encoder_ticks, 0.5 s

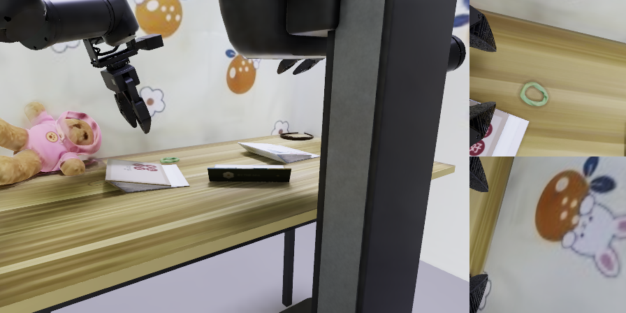R joints 18 -6 -27 -152 18 70 60, 381 -323 226, 78 25 -57, 29 -96 -3, 92. L joints -17 48 -38 -129 -23 60 -70, 379 164 96, 16 -34 -93, -98 -14 -11, 61. Camera -481 440 240, 81 -53 -24, -55 -83 0
2253,1978,1743,313,2249,2842,2733,92,1859,2600,1617,582,1787,2733,1254,61

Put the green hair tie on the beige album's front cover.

2253,1978,1743,313,2249,2842,2733,92,1605,2507,1338,721,1668,2678,1064,59
